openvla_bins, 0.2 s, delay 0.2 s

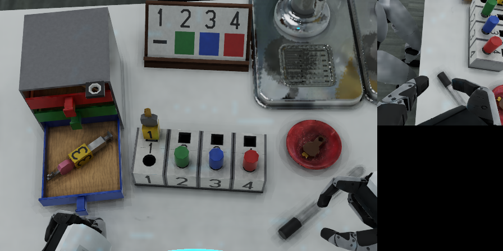R 202 136 732, -68 32 66, -4 -92 40, 31, tips 11 109 169, 8 161 177, -1 112 105, -22 117 102, -41 128 102. L -188 179 818, -24 -8 97, 64 -76 10, 27, tips 14 112 162, 20 160 176, 17 111 102, 38 117 97, 57 126 94. Camera 843, -3 -48 -88

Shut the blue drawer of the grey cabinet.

128 128 128 128 128 128 97 128 128 128 128 128 128 128 128 128 128 128 128 128 128 128 128 127 133 128 128 128 92 128 127 128 128 128 128 128 128 128 128 128 128 128 128 128
